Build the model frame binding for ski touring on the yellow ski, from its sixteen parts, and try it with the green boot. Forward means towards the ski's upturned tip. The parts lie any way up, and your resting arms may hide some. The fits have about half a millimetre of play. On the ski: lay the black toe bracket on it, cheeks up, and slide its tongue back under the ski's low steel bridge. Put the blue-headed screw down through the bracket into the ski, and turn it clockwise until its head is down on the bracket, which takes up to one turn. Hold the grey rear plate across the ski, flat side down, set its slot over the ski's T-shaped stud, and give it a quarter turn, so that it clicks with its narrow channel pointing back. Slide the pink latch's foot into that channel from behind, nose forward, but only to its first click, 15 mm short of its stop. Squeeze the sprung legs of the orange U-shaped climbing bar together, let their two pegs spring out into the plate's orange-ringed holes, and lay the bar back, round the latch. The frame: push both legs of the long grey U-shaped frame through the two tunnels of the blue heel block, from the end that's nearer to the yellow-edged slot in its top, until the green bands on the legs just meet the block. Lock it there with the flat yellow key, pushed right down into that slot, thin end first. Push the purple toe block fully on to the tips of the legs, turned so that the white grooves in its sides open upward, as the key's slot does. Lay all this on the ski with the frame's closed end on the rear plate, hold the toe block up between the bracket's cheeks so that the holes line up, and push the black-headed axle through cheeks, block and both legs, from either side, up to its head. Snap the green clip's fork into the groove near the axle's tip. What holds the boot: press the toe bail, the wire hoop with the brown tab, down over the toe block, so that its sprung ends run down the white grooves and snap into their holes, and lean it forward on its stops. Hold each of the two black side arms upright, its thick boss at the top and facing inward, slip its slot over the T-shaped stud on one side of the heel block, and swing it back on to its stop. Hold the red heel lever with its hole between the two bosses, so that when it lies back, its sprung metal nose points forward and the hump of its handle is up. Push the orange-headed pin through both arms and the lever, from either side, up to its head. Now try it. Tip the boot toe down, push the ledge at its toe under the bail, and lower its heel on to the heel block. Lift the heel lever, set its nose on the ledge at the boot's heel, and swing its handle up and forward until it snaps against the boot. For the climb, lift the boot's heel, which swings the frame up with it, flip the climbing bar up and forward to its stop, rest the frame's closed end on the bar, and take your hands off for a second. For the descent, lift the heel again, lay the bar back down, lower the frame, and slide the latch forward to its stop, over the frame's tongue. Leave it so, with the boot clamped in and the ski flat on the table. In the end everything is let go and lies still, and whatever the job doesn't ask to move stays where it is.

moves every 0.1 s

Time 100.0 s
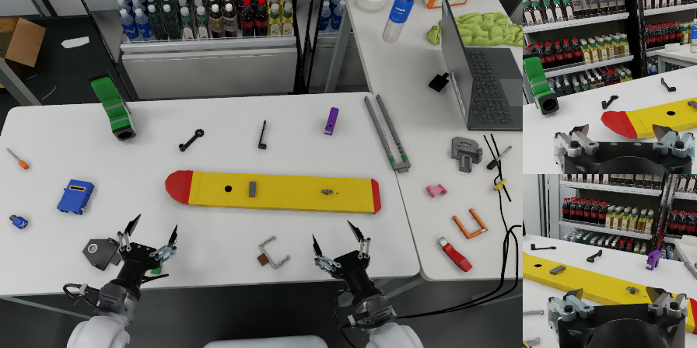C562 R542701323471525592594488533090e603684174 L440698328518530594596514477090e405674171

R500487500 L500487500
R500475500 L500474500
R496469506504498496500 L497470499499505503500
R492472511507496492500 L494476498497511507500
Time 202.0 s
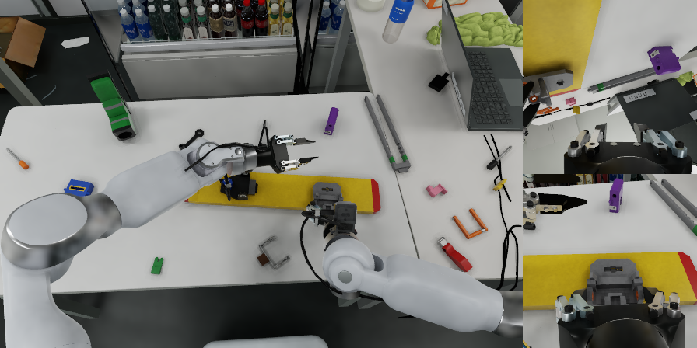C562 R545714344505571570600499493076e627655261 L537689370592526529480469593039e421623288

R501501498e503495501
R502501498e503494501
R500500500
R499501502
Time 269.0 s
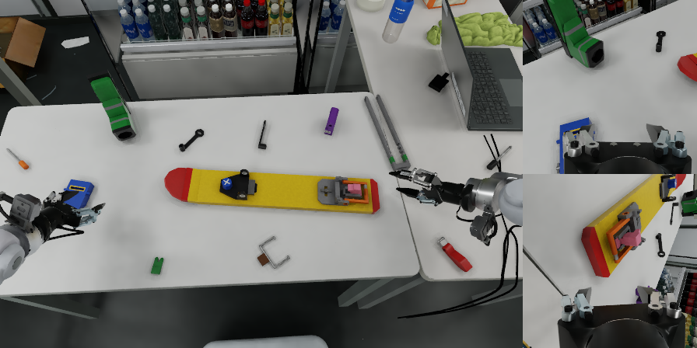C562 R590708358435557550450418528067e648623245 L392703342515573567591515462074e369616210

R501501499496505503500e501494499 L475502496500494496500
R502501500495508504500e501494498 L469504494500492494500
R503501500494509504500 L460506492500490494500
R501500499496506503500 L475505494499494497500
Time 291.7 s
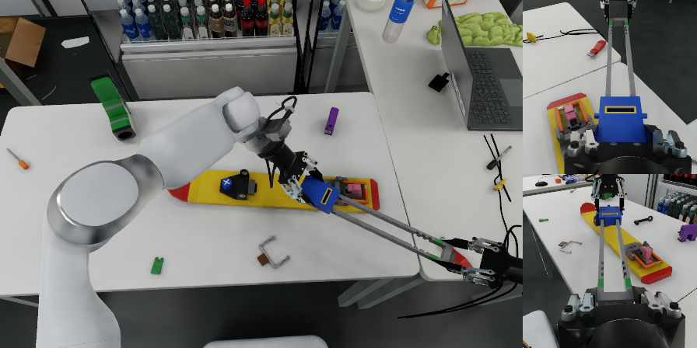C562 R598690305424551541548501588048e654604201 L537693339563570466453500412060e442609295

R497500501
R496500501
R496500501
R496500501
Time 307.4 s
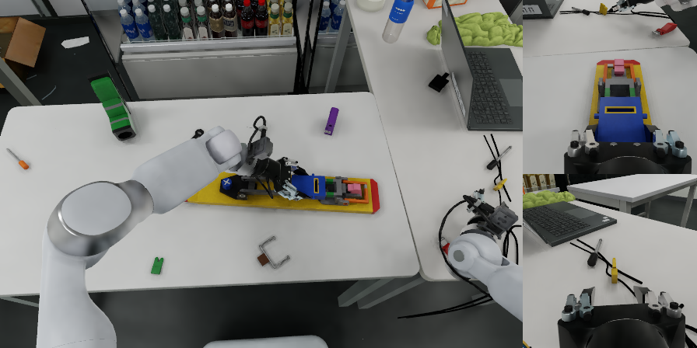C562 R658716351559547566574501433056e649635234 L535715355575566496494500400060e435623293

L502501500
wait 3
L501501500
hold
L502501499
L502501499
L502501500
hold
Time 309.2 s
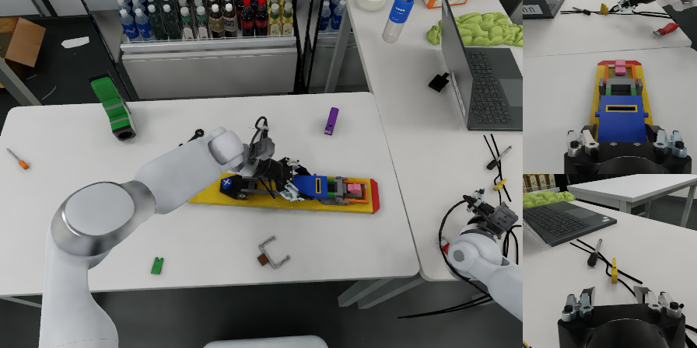C562 R658716351559547566574501433056e649635234 L536715355576565496494500400068e435623293

L488488500
L483485502
L483484502
L490491500
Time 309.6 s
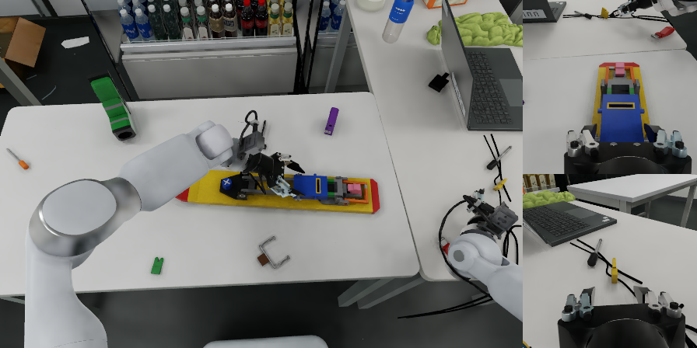C562 R658716351559547566574501433056e649635234 L530709356576565496494501400068e431619292

L497497499
L500500497
hold
hold
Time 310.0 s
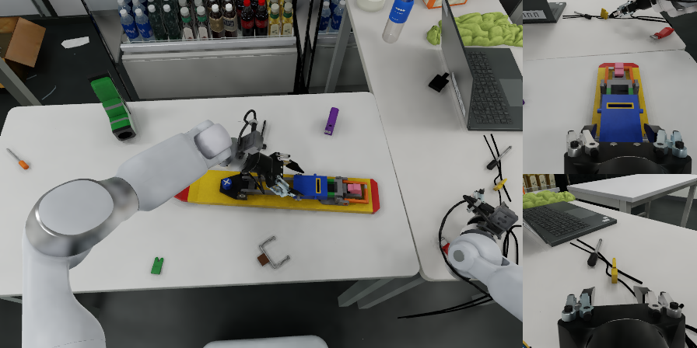C562 R658716351559547566574501433056e649635234 L530709355576565496494500400068e430619292

hold
hold
R500500500500500500469
R500500500500500500469
R500500500500500500479
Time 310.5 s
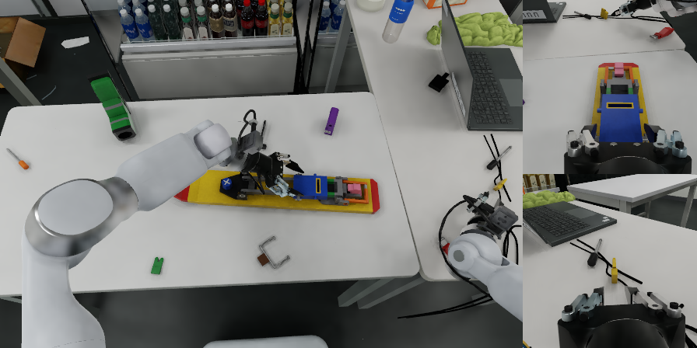C562 R658716351559547566574501433027e649635234 L530709355576565496494500400068e430619292

R500500500500500500495
hold
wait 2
R505501505
R510501509
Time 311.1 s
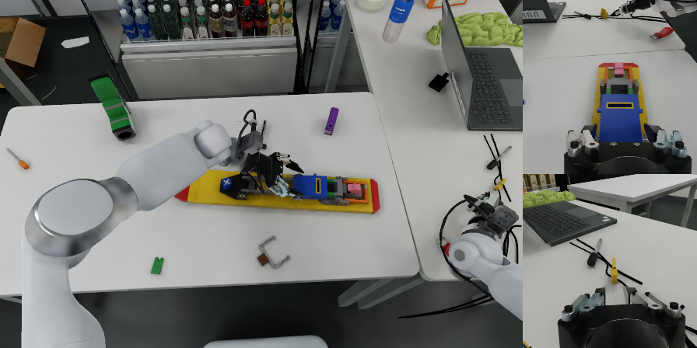C562 R659716351559547566574500433025e649636234 L530709355576565496494500400068e430619292

R513503512
R512504512501500500500
R511504510
R507502507
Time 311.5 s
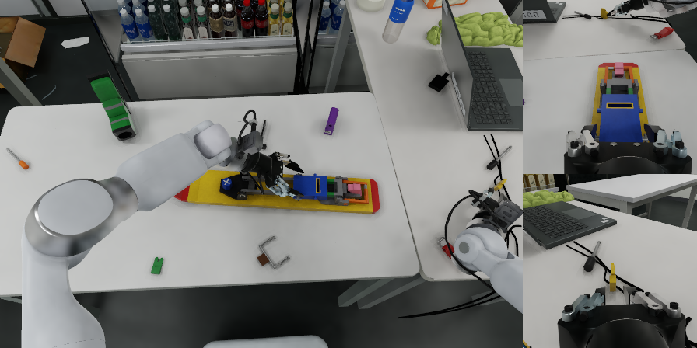C562 R663718355559547566574500433025e648637235 L530709355576565496494500400068e430619292

R505502506
R503503507
R504503506
R504503506
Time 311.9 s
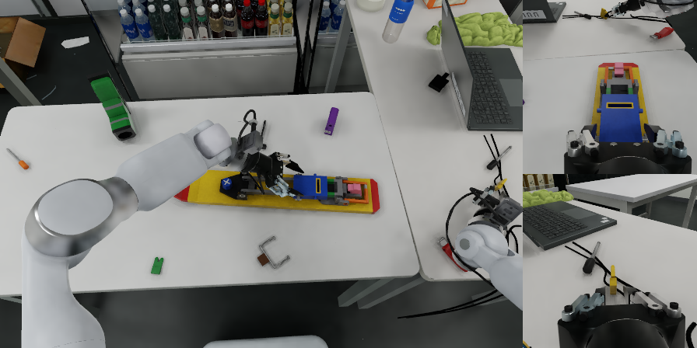C562 R665719357559546566574500433025e648638237 L530709355576565496494500400068e430619292

R503502504
R502501504
R502502506
R501501505
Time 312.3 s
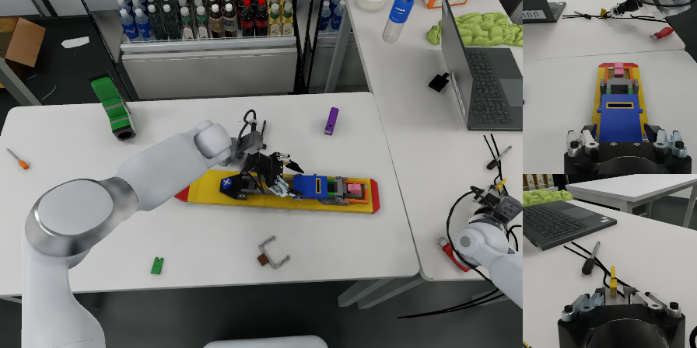C562 R666720359559546566574500433025e647639237 L530709355576565496494500400068e430619292

R501500502
hold
hold
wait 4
R499500501500499500475
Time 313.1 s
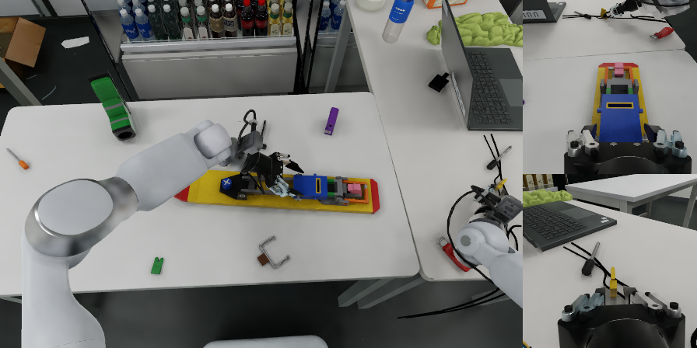C562 R667720359559546566574501433020e647639238 L530709355576565496494500400068e430619292

R499500501500499500475
R500500500500500500486
R500500500500500500492
R500500500500500500492
R500500500500500500492
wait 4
R500486500 L495490504502500500500
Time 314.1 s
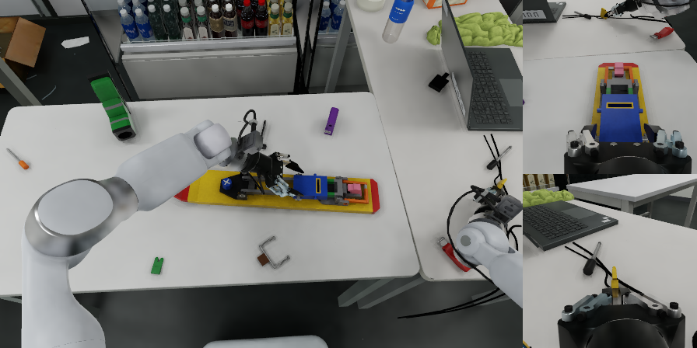C562 R666720359559547566575501434009e647639237 L529709355575565496494501400068e429618292

R500473500 L490480508504499499500
R490468501501496495492 L489482523510497496500
R477473501501491490492 L491491531515496495500
R480490500500494494492 L495499518509497497500
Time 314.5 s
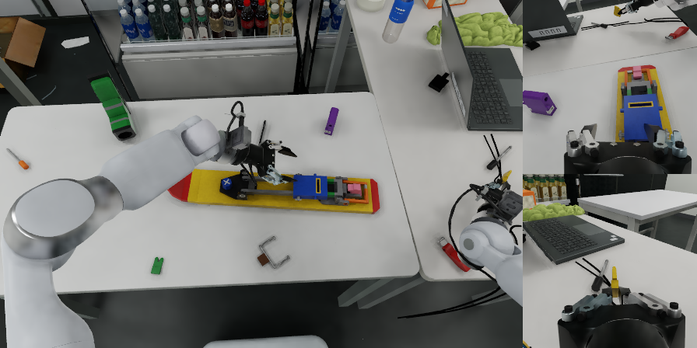C562 R663709359558541570578495438009e649635235 L525703364578563508498515401068e425616290

R480496499499493493492 L495500519509497496500
R473494500499490488492 L495500529513497495500
R477499499499493493492 L494502522509497497500
R478501498497492493492 L493500524510496497500
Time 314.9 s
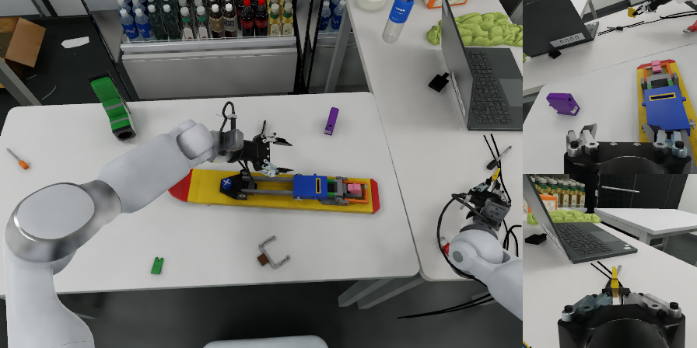C562 R654706359555534576583484447009e649635235 L523702374580556521503531405068e424619290

R474497499496489488492 L493498531514496495500e506507502
R481500498498493492492 L494502521508497497500e507504502
R481500498497493492492 L495504516506498498500
R475498499496490488492 L497500518508498497500
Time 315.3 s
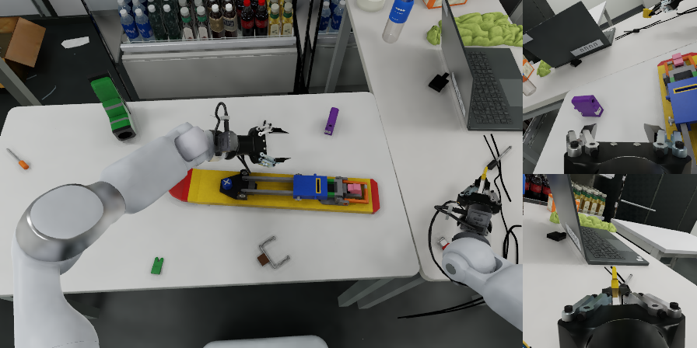C562 R646705359550529582585468459009e649634234 L520702383582548531508543410068e426621290

R471498499494488487492 L496502513505498499500
R473498499494489487492 L499501504
R474496499494489488492e501500495
R474498499493489488492e502499494
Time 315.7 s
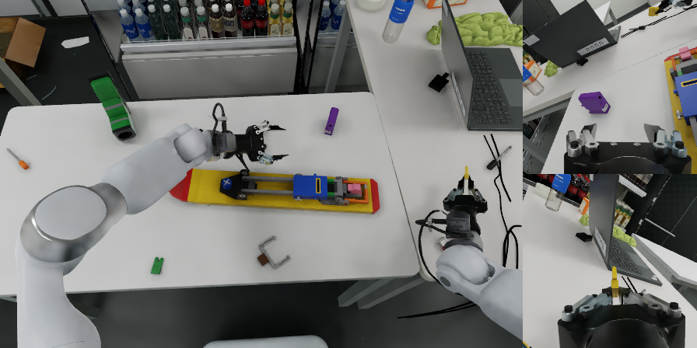C562 R635703359542527587583449476009e650634234 L519702385581547533510546412068e426622291

R476498498493489487492
R475498498492489487492
R475497499492489488492
R475496500492489488492
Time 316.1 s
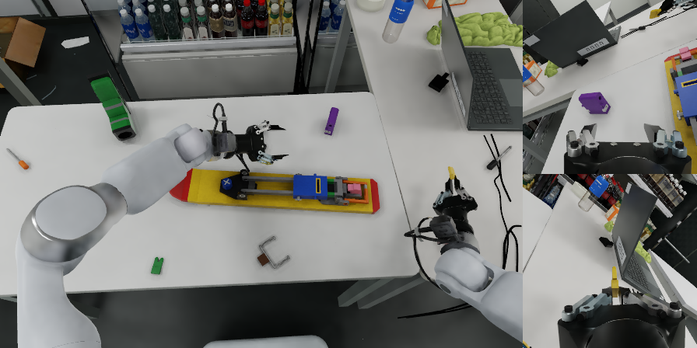C562 R626703358533530590573431496009e650632233 L519702385582547534510546412068e426622291

R477497499491489488492
R477496499491489488492 Le504496502
R477495499492490488492 Le504496502
R476496499492490488492
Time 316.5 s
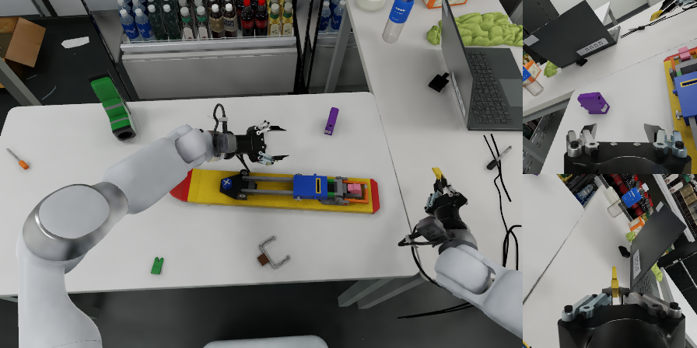C562 R617701358525536590557420516009e651629232 L520703384582547533509546412068e427622291

R477497499491490488492
R478496500491490488492
R478495500491490488492
R478496500491490488492
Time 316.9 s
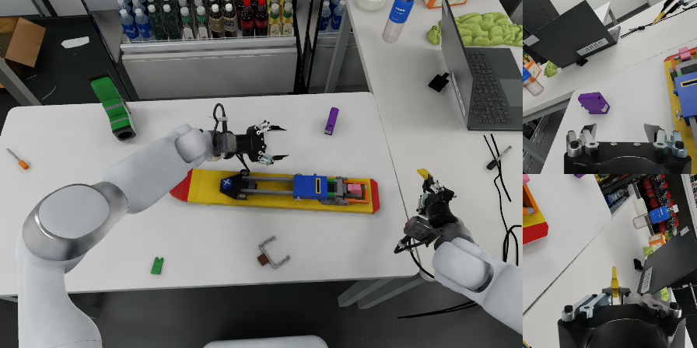C562 R609701357520544588538414534009e650626235 L520702385582547533510546412068e427621291

R477496500491490488492
R477495500490490485492e480419563
R478492500489489482492e470409569
R485487500488488478492e460401567
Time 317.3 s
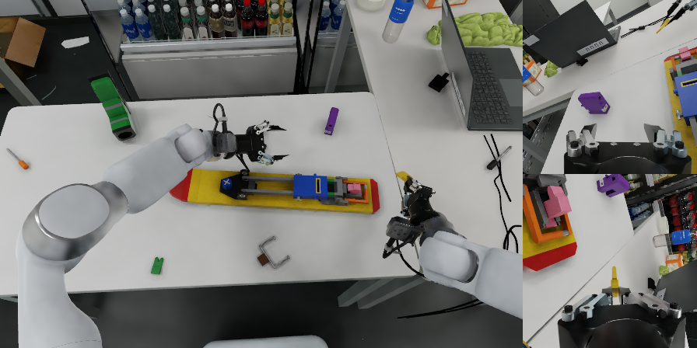C562 R596703357514552584523415548009e644609251 L519702385582547533510546412068e427621291

R493484499488488476492e451404559
R495484501490488477492e448419546
R488490501491489483492
R481498497491490486492
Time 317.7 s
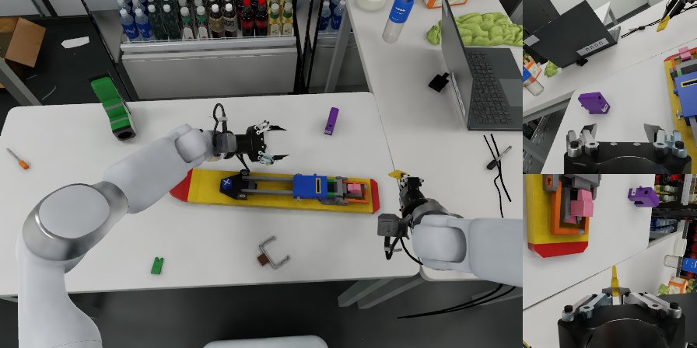C562 R591698357517559579490421561009e625581269 L520702385582547533510546412068e427621291

R479497499492490486492e448462527
R479498498491490486492e443464524
R480497499491489486492
R480497500492489486492
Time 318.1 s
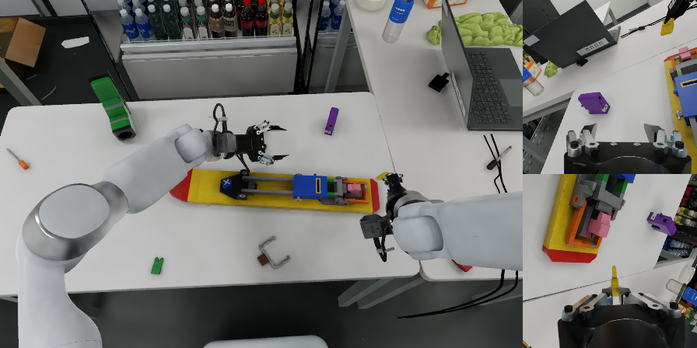C562 R583697356518565574466434567009e603568277 L520702385582547533510546412068e427621291

R480496501493490486492e439476513
R480497500493490486492e433477510
R480496501493488486492
R481497501493488486492
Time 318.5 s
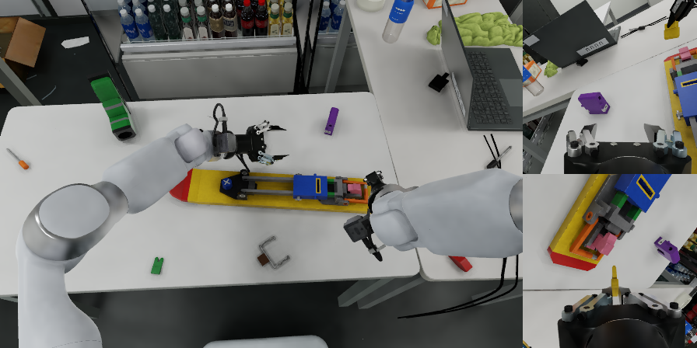C562 R574696356520569569443451566009e580560280 L520702385582547533510546412068e427621291

R480496501494489486492
R478496501495488487492
R477497501495487487492e476497499
R478497501495488487492e488500500
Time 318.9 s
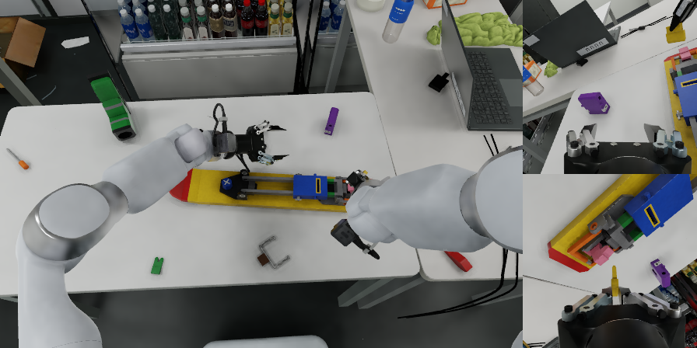C562 R565695356522570568424469557009e566558280 L520702385582547533510546412068e427621291

R475497501496487488492
R474498500496486489492
R475499499496486489492e503503502
R474499500496486490492e506504503
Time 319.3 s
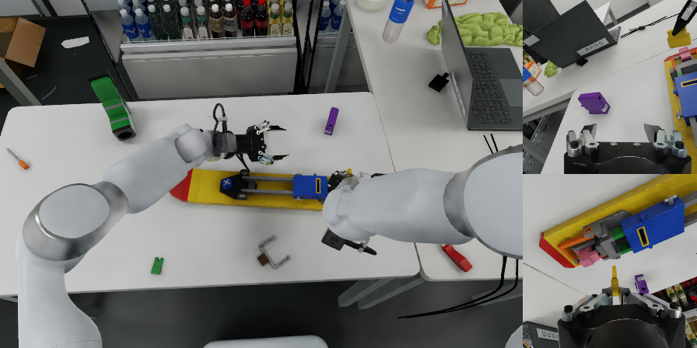C562 R555693356521570569409487540009e563558280 L520702385582547533510546412068e427621291

R472500499496485491492
R472500499497484491492
R474500499498485492492e503503503
R477501498498487495492e506504503
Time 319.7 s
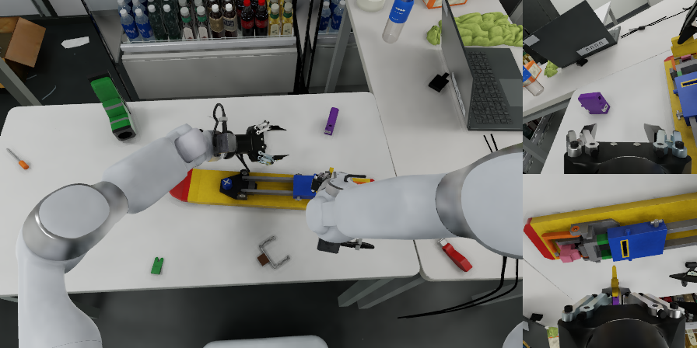C562 R544692356514570571402500519009e563559281 L520702385582547533510546412068e427621291

R483502498498490497492
R490507498498493497492
R493510498499495498492e513512509
R495511498499496499492e521515511
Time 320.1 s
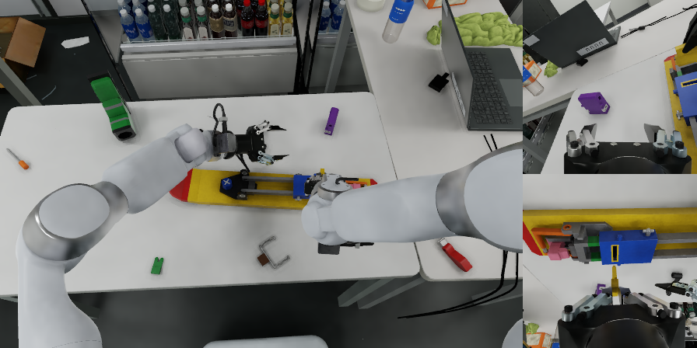C562 R540694356509570571400504508009e566561282 L520702385582547533510546412068e427621291

R495511497499497500492
R496507498
R499507499e518512507
R500508500e524516509
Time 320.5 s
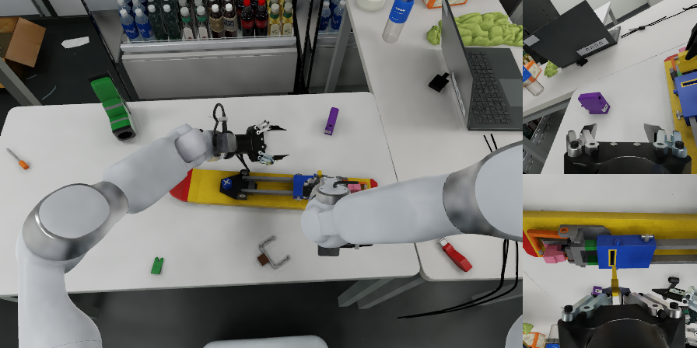C562 R539696356508570571400505506009e571565285 L520702385582547533510546412068e427621291

R500511498
R499508498
R500504499e512509504
R500502499e513507503
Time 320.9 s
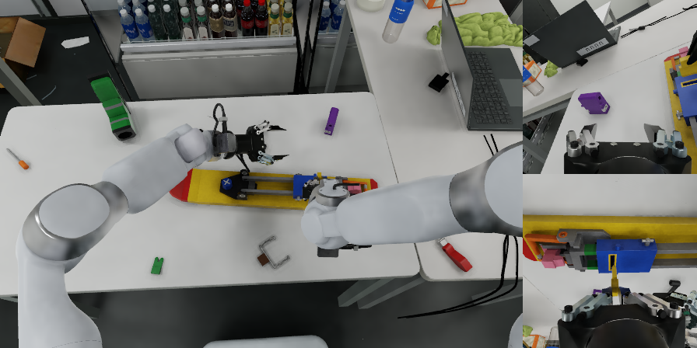C562 R539698356508570571400505506009e575568287 L520702385582547533510546412068e427621291

R500503498
R499502498
R500502499
R500502499
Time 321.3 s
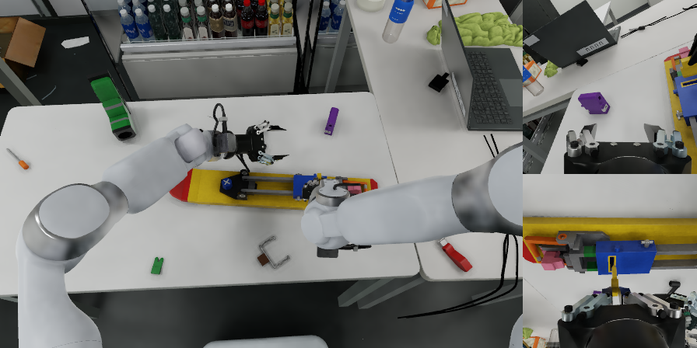C562 R539698356508570571400504506009e576569287 L520702385582547533510546412068e427621291

hold
hold
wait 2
R502505502
R503508503
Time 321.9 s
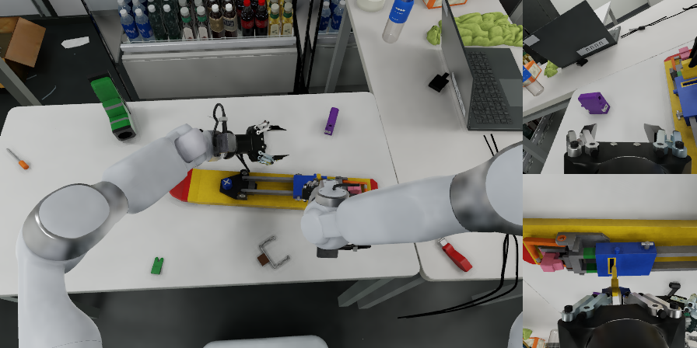C562 R539700356507570571400505506009e577570288 L520702385582547533510546412068e427621291

R504507502e518515505
R502505501e523517505
R500507499
R498507499
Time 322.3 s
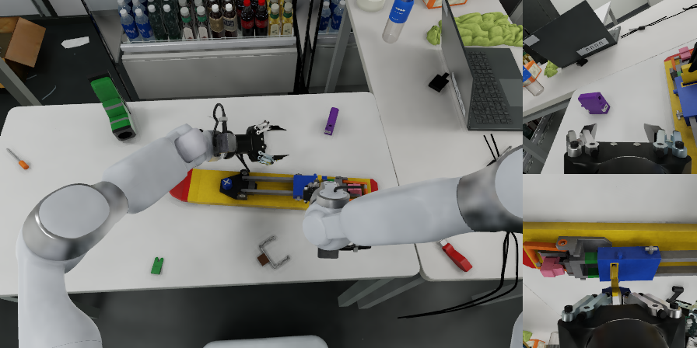C562 R540702356508570571400505506009e582576290 L520702385582547533510546412068e427621291

R500506501e514514503
R500506501e519517503
R500507499
R500504499
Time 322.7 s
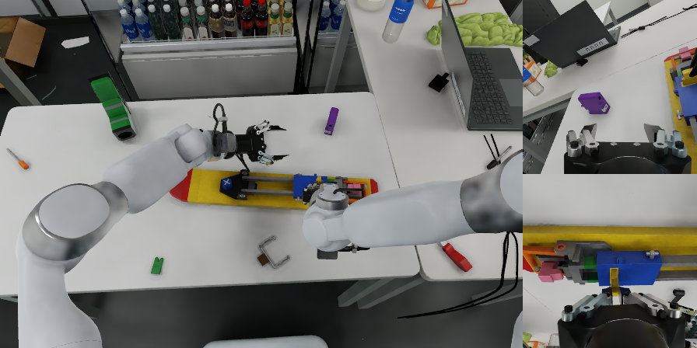C562 R540704356508570571400505506009e586580291 L520702385582547533510546412068e427621291

hold
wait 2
R500503500
R500506500
R500507500
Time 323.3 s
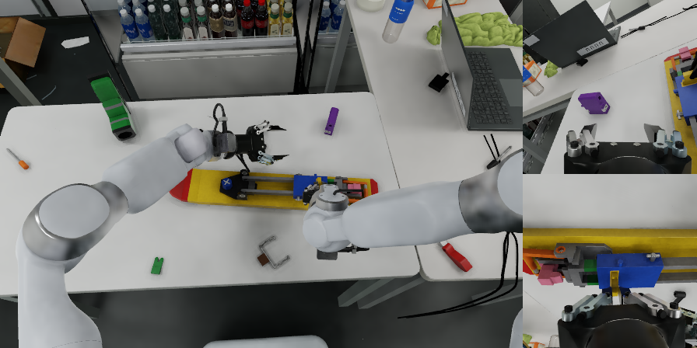C562 R540706356508570571400504506009e586582292 L520702385582547533510546412068e427621291

R500507499e513516502
R500506500e516518502
R500506499
R499503499
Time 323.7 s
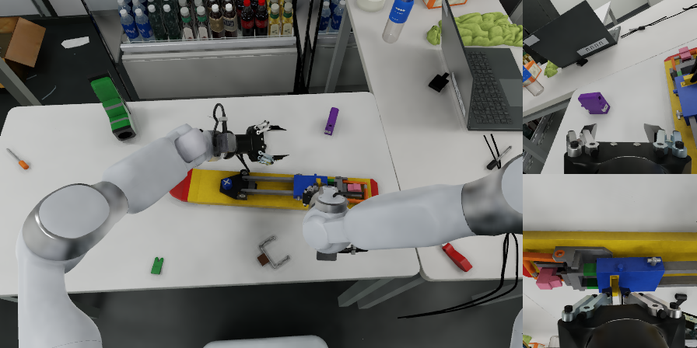C562 R540707356508570571400504506009e590586292 L520702385582547533510546412068e427621291

R500502499
R500502499
R500502499
R500502499
R500502499
R500502499
R500502499
R500502499
R500502499
R500502499
R500502499
R500502499
R500501499500499500516
R500501499500499500516
R500501499499500499513
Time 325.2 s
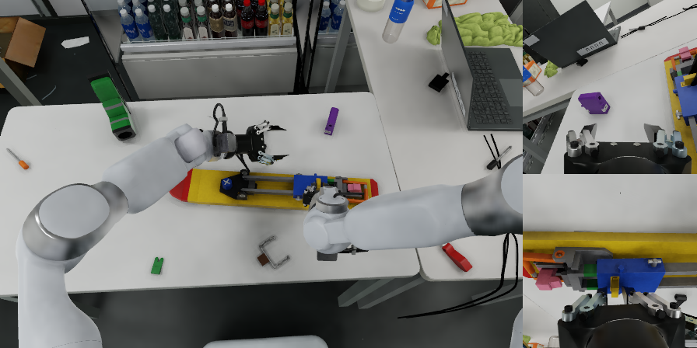C562 R540708356507570571400505506022e590586292 L520702385582547533510546412068e427621291

Re505504500
R499493494e509502498
R498488489
R496483486501500501500
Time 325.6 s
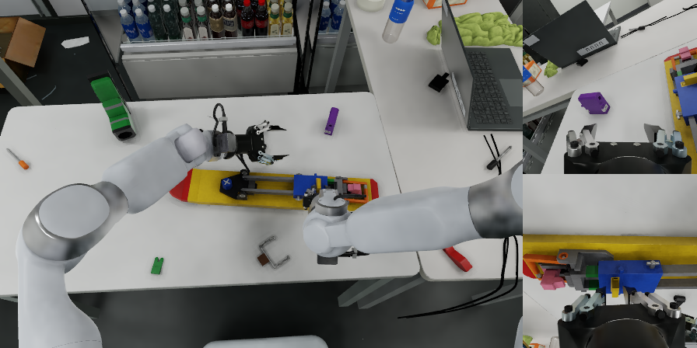C562 R540705353508571570400505506024e593586291 L520702385582547533510546412068e427621291

R496480486
R498478491e514493492 L499500499502500503500
R499474499500501500500e517494491 L497500498505500507500
R503482517501503501500 L497499495506501510500
